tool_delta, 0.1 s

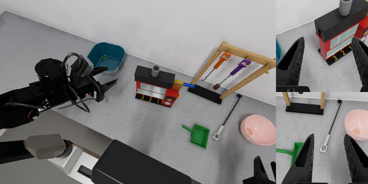R 362 417 -28, 35 38 86, 93 -1 -38, 40. L -98 383 243, 71 34 62, 64 5 -77, 59. Camera 727, 0 91 42, 100 0 0

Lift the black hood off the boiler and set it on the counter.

R507485524509502488499 L497510532496493501499
